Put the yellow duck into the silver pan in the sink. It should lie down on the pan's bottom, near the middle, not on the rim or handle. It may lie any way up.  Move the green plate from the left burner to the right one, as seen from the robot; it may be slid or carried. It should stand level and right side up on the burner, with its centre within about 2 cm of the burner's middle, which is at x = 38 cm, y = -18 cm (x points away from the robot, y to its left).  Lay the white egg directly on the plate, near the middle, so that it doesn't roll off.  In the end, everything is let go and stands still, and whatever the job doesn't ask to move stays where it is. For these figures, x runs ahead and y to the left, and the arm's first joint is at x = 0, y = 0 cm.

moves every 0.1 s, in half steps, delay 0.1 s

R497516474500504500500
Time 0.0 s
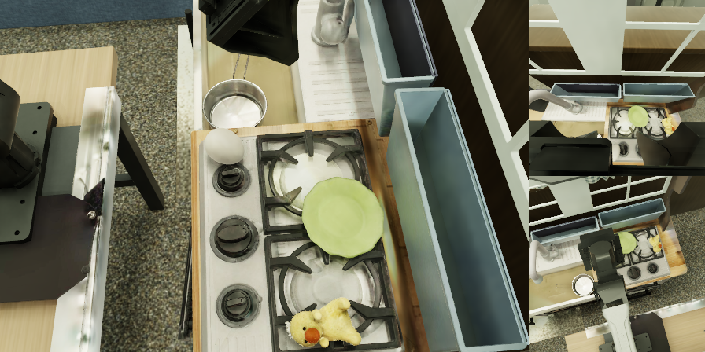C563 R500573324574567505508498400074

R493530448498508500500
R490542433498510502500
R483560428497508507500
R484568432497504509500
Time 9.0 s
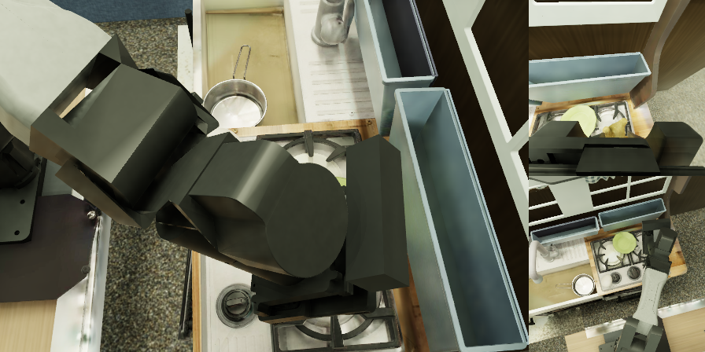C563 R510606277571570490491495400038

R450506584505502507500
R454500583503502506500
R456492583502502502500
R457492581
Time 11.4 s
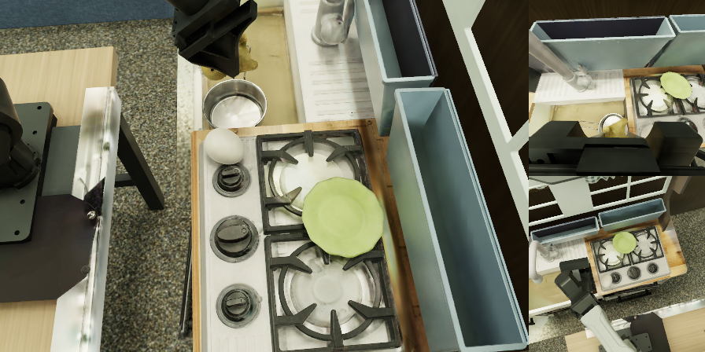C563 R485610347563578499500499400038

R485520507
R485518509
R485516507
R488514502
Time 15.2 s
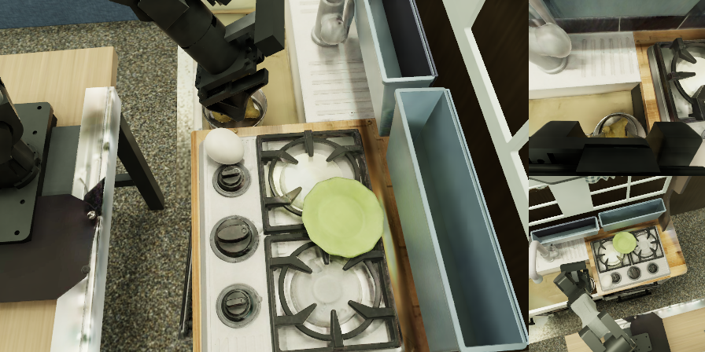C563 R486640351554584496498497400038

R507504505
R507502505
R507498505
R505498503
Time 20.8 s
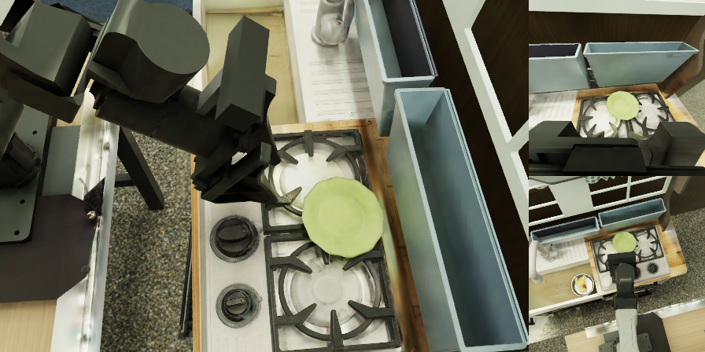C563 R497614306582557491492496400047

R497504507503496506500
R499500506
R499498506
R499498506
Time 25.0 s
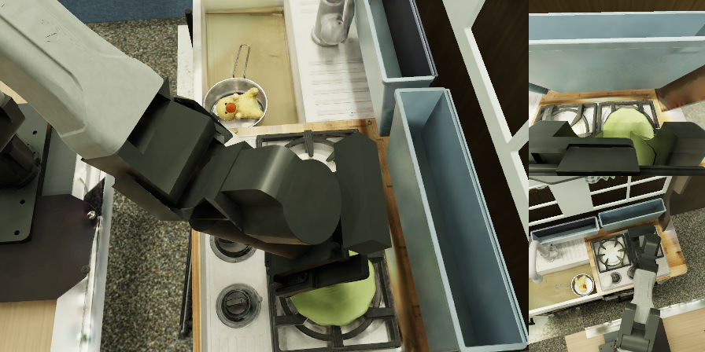C563 R512624287572570500501499400052

R483428497488502480500
R465426520493512483500
R449444542501520494500
R435474556509528506500
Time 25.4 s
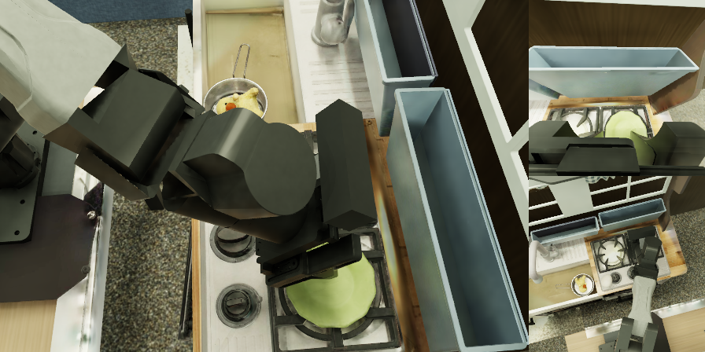C563 R510610289579561495498495400052

R444506549511524514500
R436516550513528518500
R430520549514534520500
R419514561514536522500
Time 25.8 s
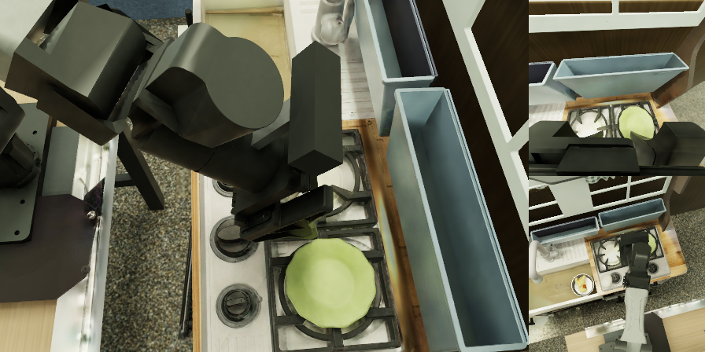C563 R505608297576564493491500400052

R431510549511532516500
R430512543511536516500
R425522544512540520500
R416524556514540522500
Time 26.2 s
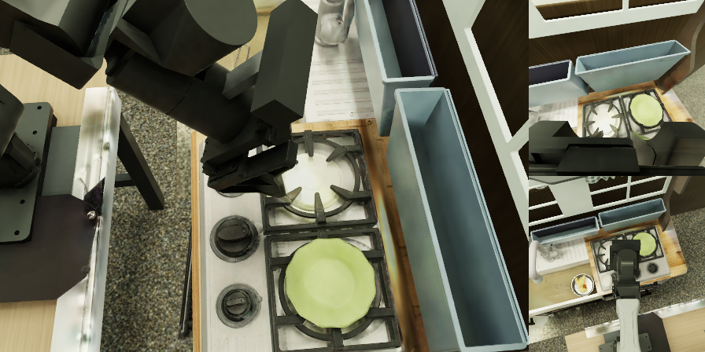C563 R498605308572568489481504402052

R428522541511536518500
R427524537509538519500
R424526540509540519500
R422524551510540521500
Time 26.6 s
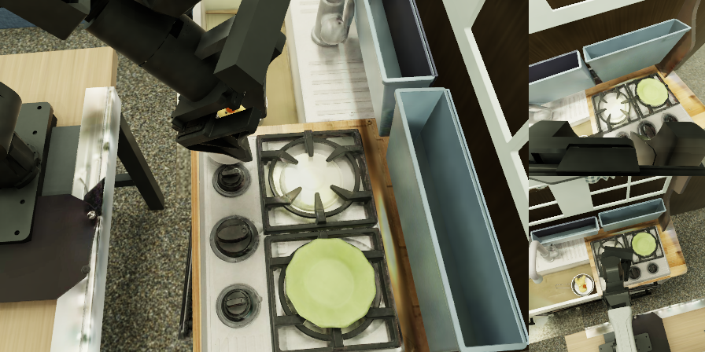C563 R490605318566574486470509405052

R431520535509536515500
R441516523506538513500
R452508517506536509500
R459504520503530506500
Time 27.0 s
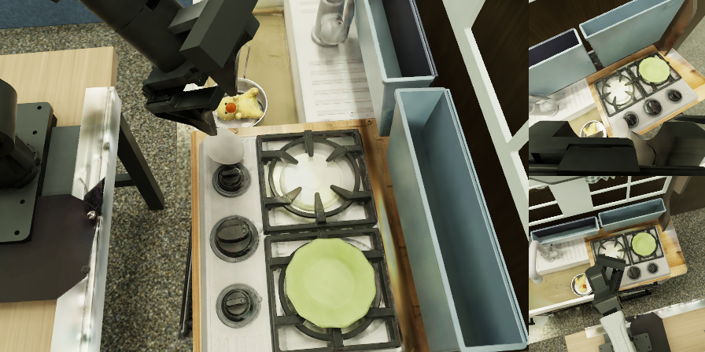C563 R480608327557580482457510410052

R468498516503526504500
R477494510502524500500
R485492507502522498500
R489492504502520498500
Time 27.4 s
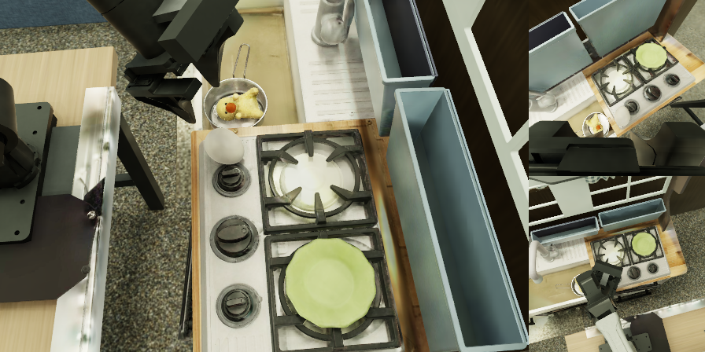C563 R476608330553582480451510413052

R491492504499516496500
R491492506499516496500
R491494506499514496500
R494494503499512496500
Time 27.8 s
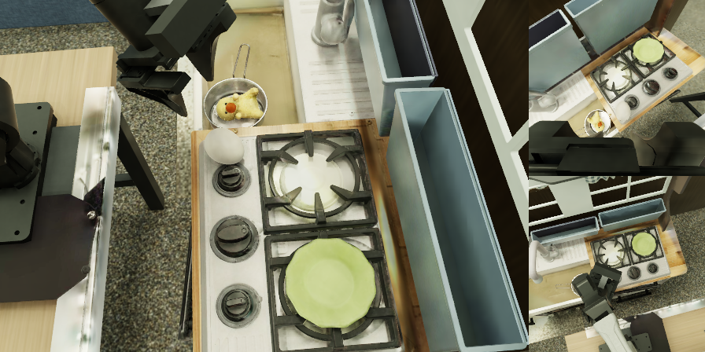C563 R474608332552583479448511415052

R499494496497512496500
R501494496497510496500
R503494493497508494500
R503496495497506494500
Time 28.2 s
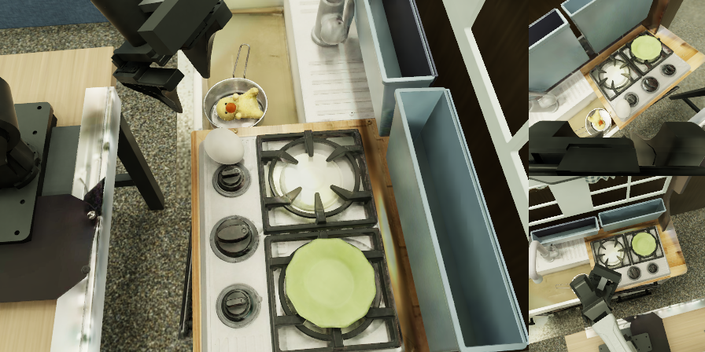C563 R474607332551583478445511417052

R503496493497506496500
R503498493497504496500
R503498495497504496500
R503498495
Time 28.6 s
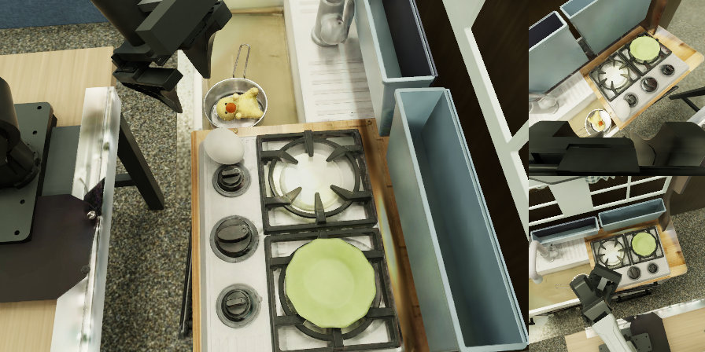C563 R474607332551583476444511418052

hold
hold
hold
hold
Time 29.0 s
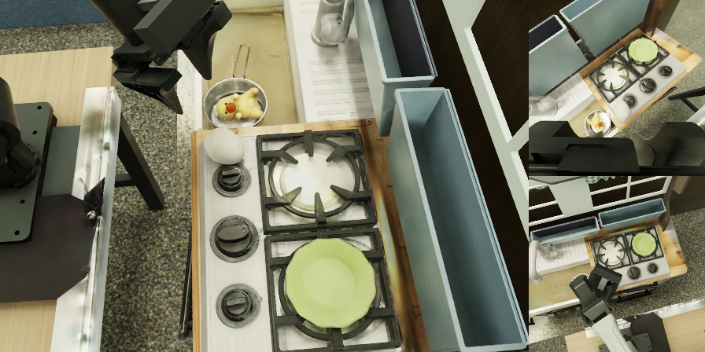C563 R474607332551582475444511418052

R511520492499502504518
R520538484497504509518
R529558479496504513509
R534570476497504515500
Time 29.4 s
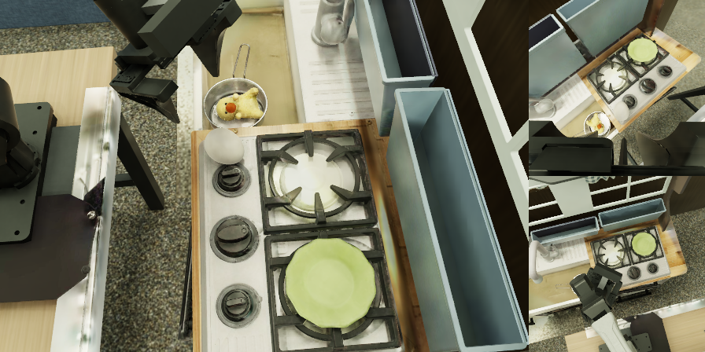C563 R476610330549583473441508420070

R531572478497500515500
R528566485498498513500
R523556490500496512500
R516542497503496508500
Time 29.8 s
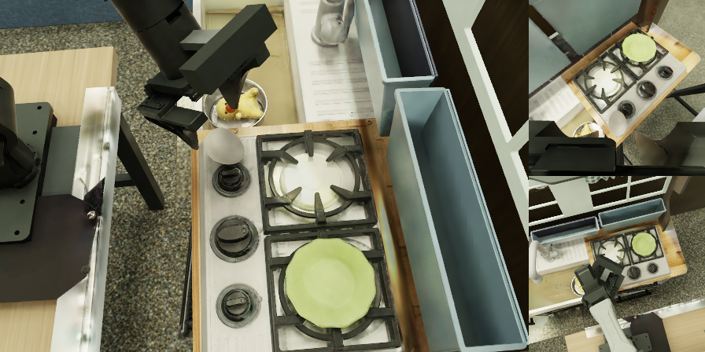C563 R480618326542585468438501422069

R511538496503496508500
R510534498505496507500
R508538497504496509500
R506538497504496509500
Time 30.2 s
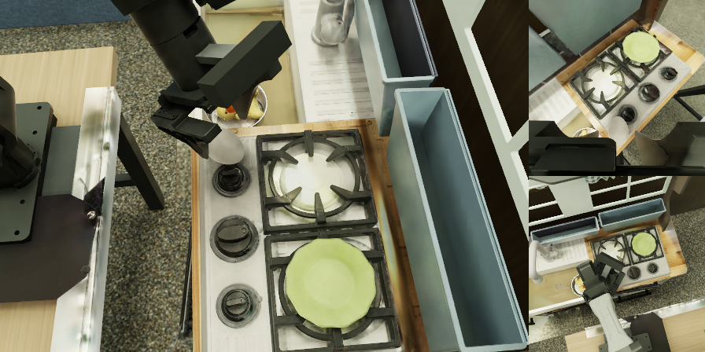C563 R482621324540585467437499422069

R506536499503496508500
R508534497503496508500
R506534497503498508500
R504530499503496508500
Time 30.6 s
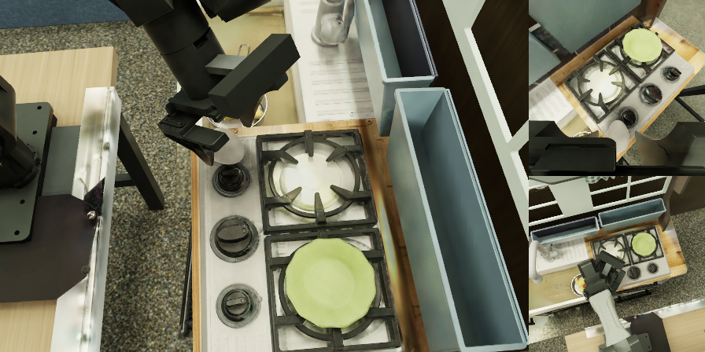C563 R483624324539586466437498422069

R502524502505496507500
R500520502505496505500
R500518502505496505500
R501518504505496505500
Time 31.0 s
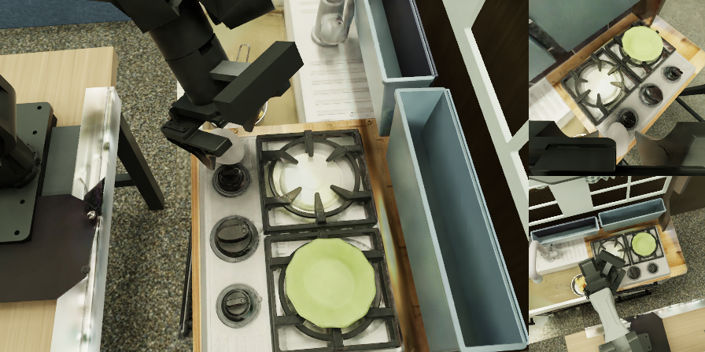C563 R483624323538586466437498423069

R499518504505496505500
R499516504505496503500
R498510502
R496506501
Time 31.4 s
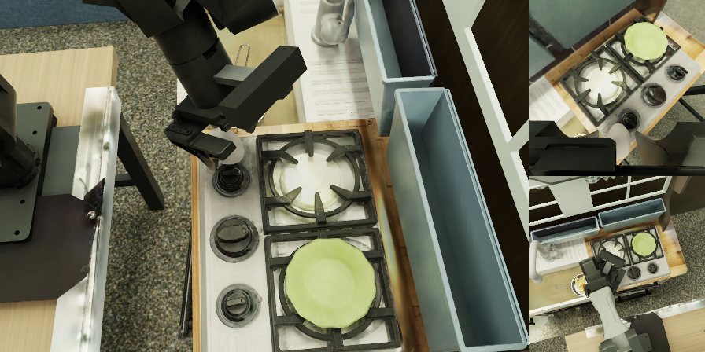C563 R484626324538587469438499421069

R494506499
R494504499
R496502499
hold
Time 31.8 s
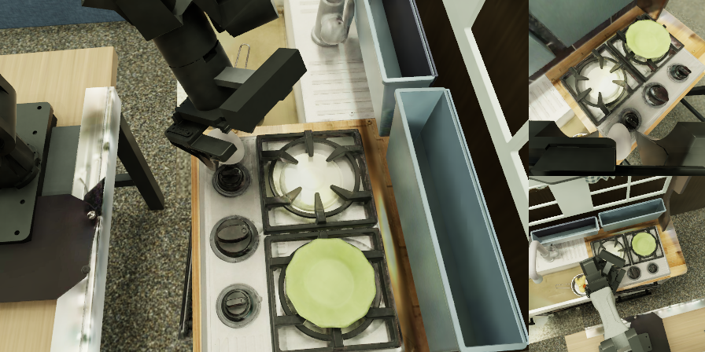C563 R483626324538587469439499421068

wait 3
R500500498498502500495
R500500498498502500495
R500500498498500500490
R500500498498500500490
R500500498498502500495
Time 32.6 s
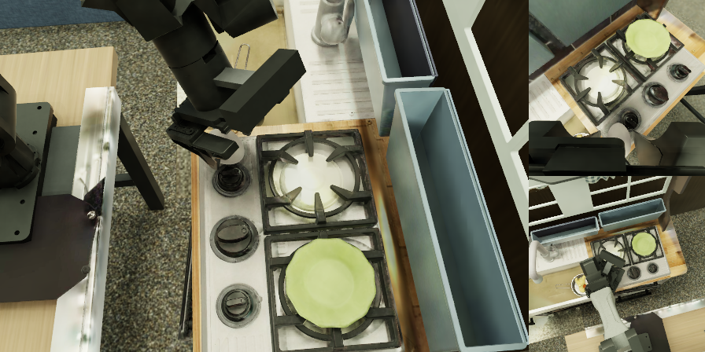C563 R483626324538587469439499421048

R500500500498502500490
R500500498498500500490
R500498498498502500490
R500498498500502500490
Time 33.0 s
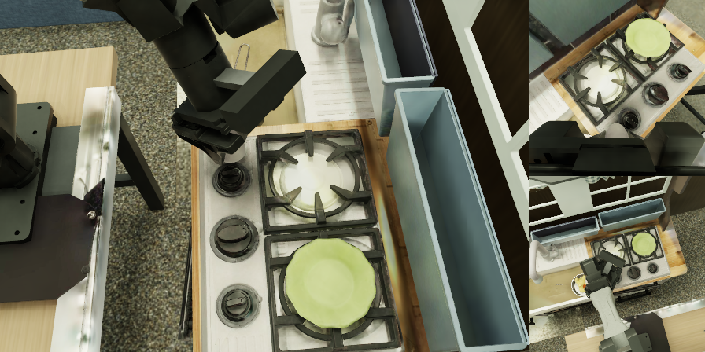C563 R483627324537588469439498421041

R500498498500500500495
R500498498500502500490
R500498500500500500495
R500498500500500500495
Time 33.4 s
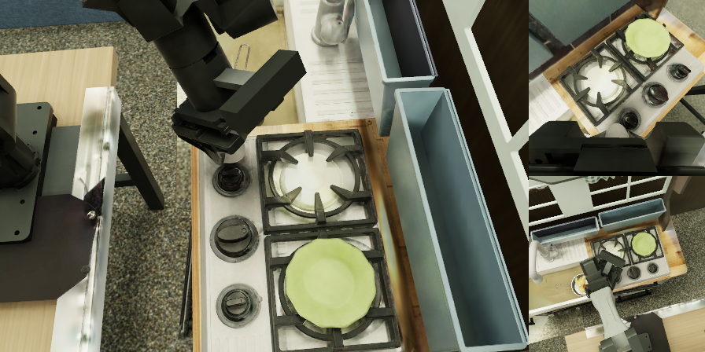C563 R483627324537587469438498421040

R502466498503500485495
R504434497507500470505
R511414484507494460500
R519412472507490460500
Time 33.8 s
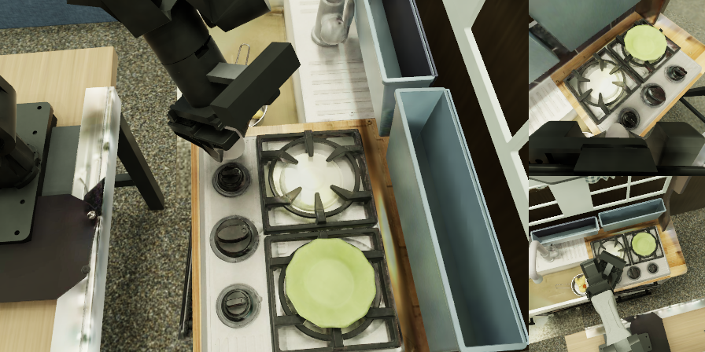C563 R484620323546584471439507421040

R530440450500476478500
R538464442494460491500
R535480459493458497500
R546478463493450497500
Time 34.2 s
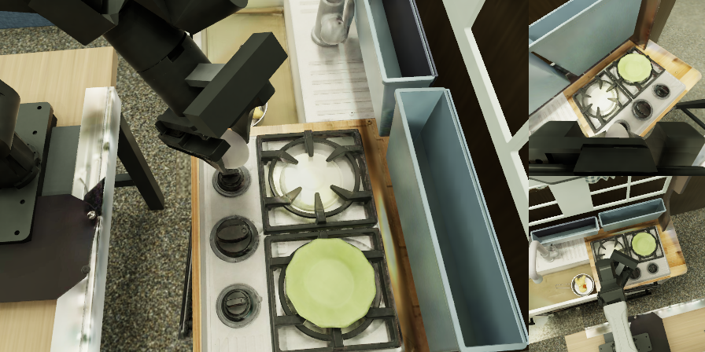C563 R486614311552581472445508417040

R560474459493446495500
R564470460494450491500
R569466451492450489500
R568464449490444490500
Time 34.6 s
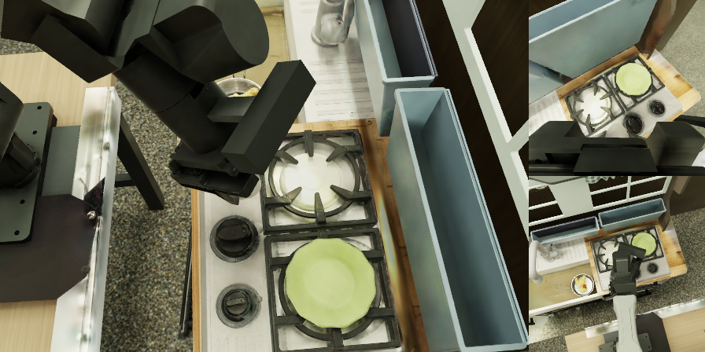C563 R490613304553582479457504410040

R565466454490450490500
R566466448490448490500
R563468452490448490500
R558472451490450492500
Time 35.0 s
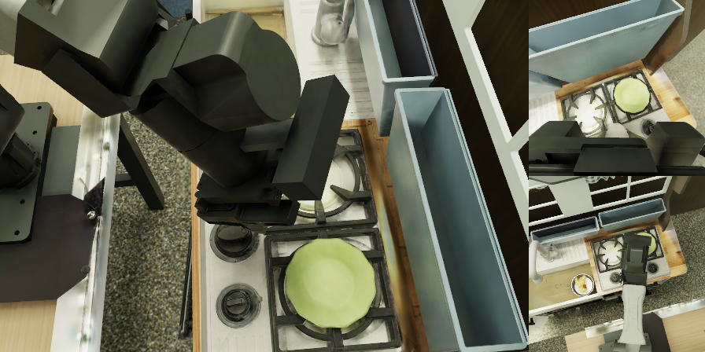C563 R498611293557581487477500403040

R541476470492462491500
R535480480495464493500
R530482485495468495500
R530482476497472494500
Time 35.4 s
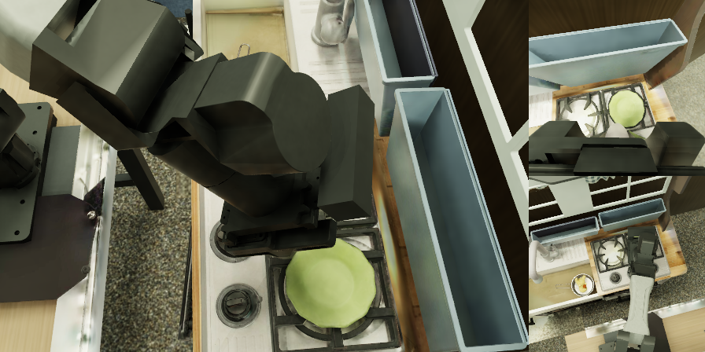C563 R502610288559581492489498401040

R527484479497476496500
R522486484497478496500
R518486489499478496500
R517488491499480496500
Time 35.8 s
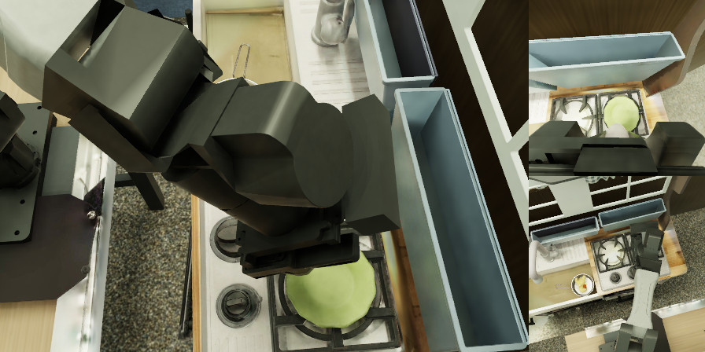C563 R504609285559580494496496400040

R518486489499482496500
R518486489499482496500
R517488493499484496500
R512488498499488496500
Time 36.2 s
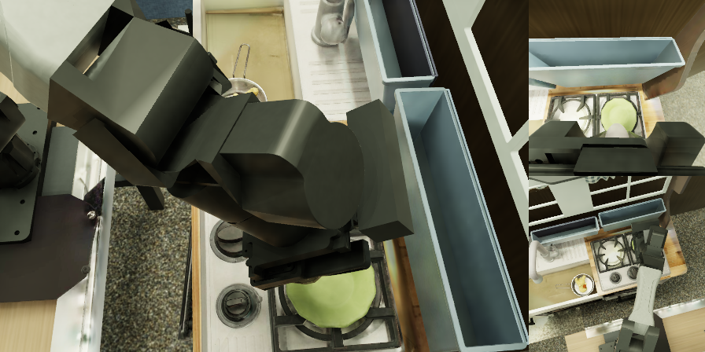C563 R506609282559580496500495400040

R511490502501490496500
R511490502501492496500
R511490502501492496500
R511490502503492495500
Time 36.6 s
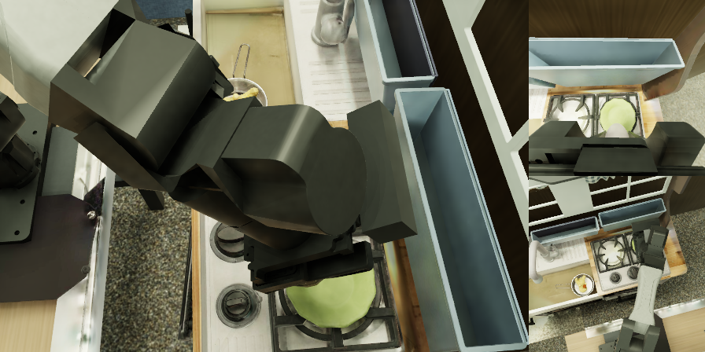C563 R506609282559580497502495400040

R511490502501494496500
R506492501
R502496502
hold
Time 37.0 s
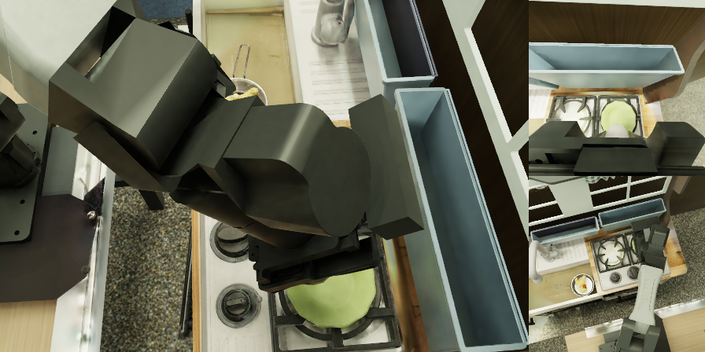C563 R507608283561579499505495400040

hold
hold
R509516496503500506500
R519534495504498509500
R526548495506498511500
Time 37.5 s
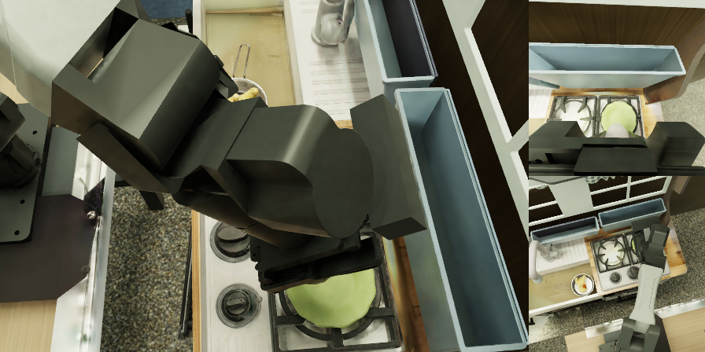C563 R509609282560580500505496400040

R520550498504498511500
R518538501503498508500
R516518501
R516510499500498502500
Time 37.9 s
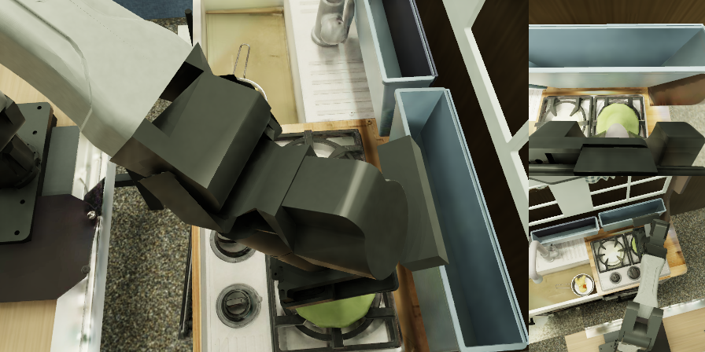C563 R510617281554584503505500400040

R516510499
R516516499500498502500
R511520504503498504500
R511522504
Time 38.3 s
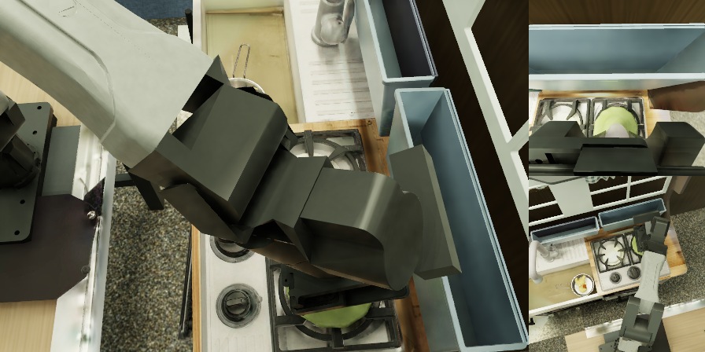C563 R512618280553585503506500400040

R513518504501498504500
R511514504
R509508505
R505504505
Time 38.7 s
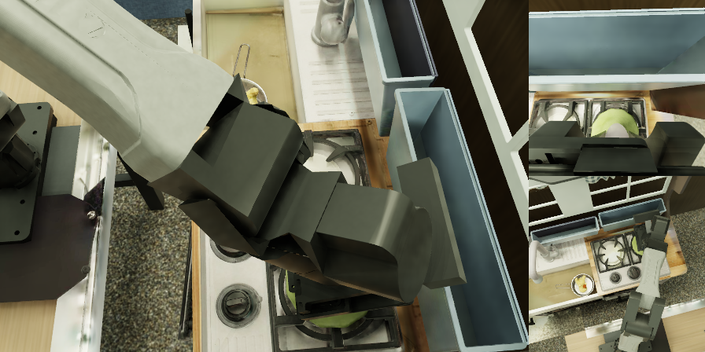C563 R513620280552585504506501400040

R505502505
R505504507
R505504507
R503504506
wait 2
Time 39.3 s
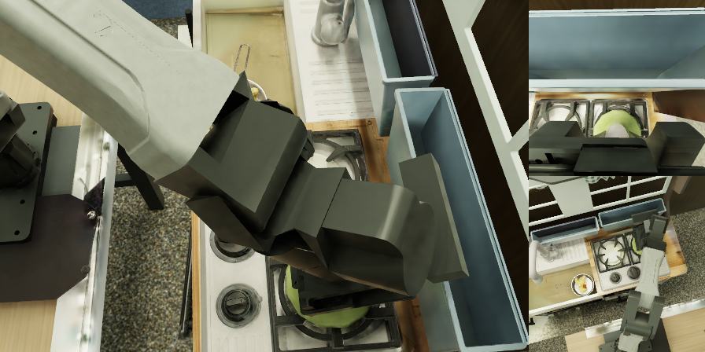C563 R514621281552585505507501400040

hold
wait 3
R500500498500500500535
R502500498500500500535
R500500498500500500526
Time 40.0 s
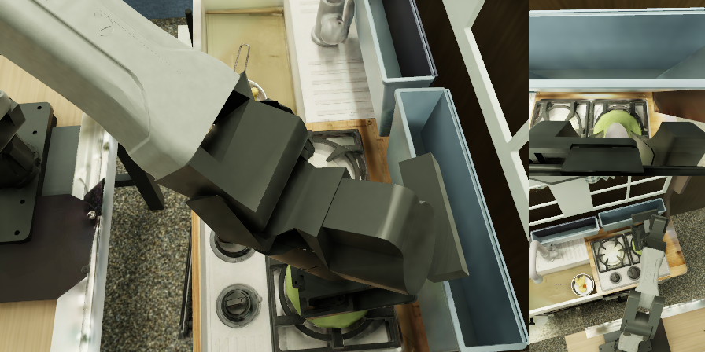C563 R514621281552586505507501400073

hold
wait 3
R492478499499502494500
R482458501496502491500
R466438504494504489500
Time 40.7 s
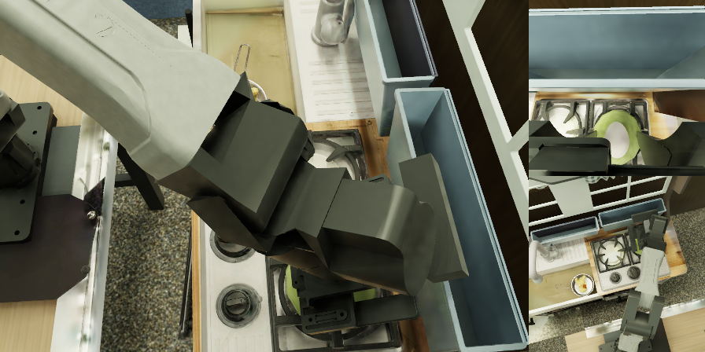C563 R514621281552585505507501400075

R453422508493504485500
R429414513497508492500
R407422515502512502500
R388434520506514511500
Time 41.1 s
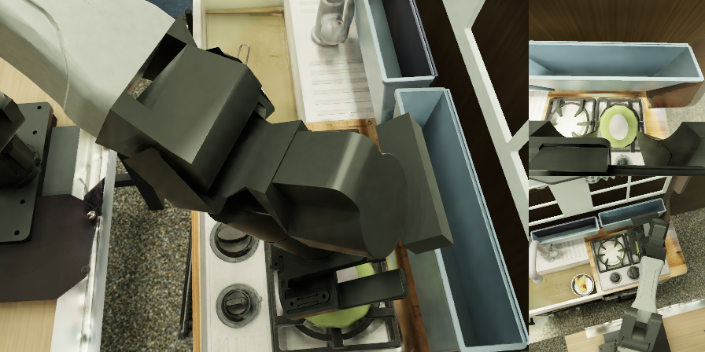C563 R509607282559581501506497400075

R373448527509516519500
R397474524511512518500
R425496522509510517500
R448512515509508515500
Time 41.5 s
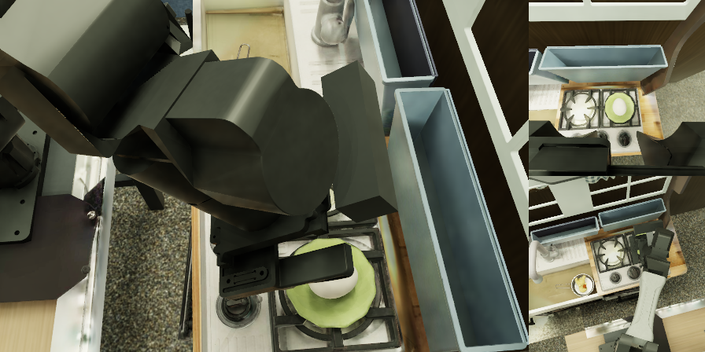C563 R498599283557582499502498400075

R460516515508506513500
R466512512506506509500
R469510510505506507500
R473506507505506505500
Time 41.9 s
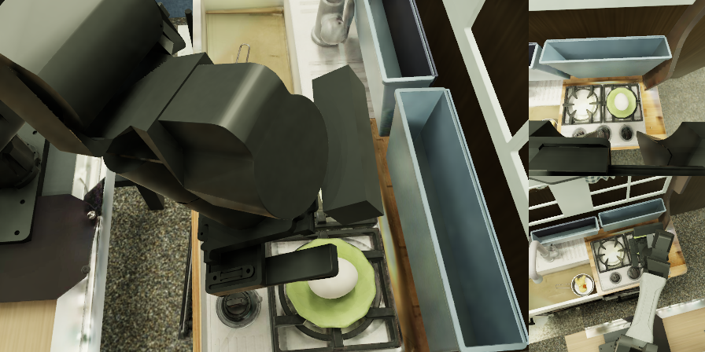C563 R494601285552585501501501400075

R484498503
R494492501
R500494500
hold
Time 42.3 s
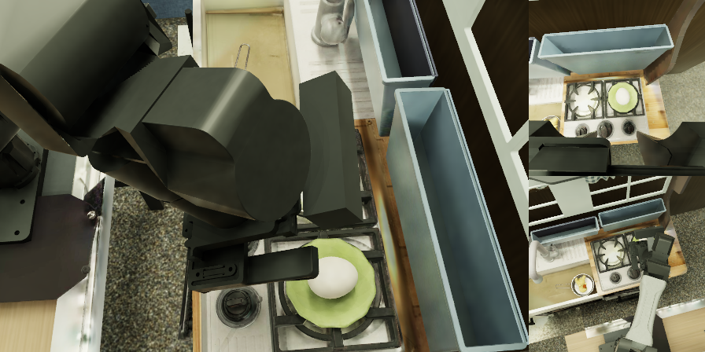C563 R493600285552585501499502400075

hold
hold
hold
hold
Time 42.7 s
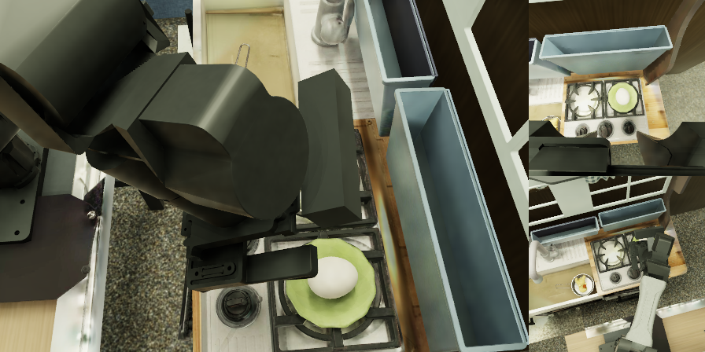C563 R493600285552585501499502400075

hold
hold
hold
hold
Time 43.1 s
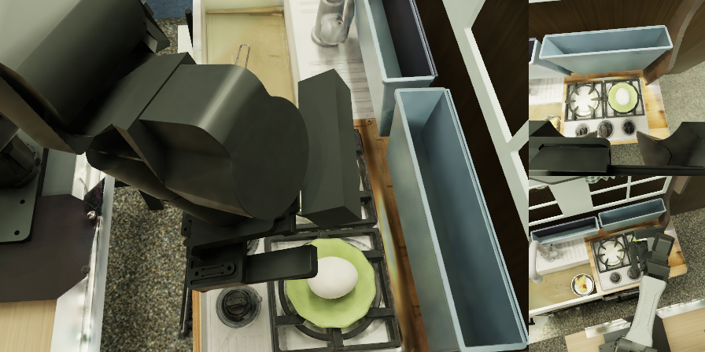C563 R493600285552585501499502400075

hold
hold
hold
hold
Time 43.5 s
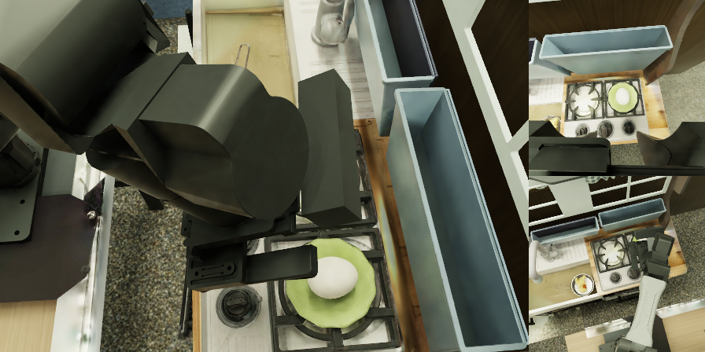C563 R493600285552585501499502400075

done
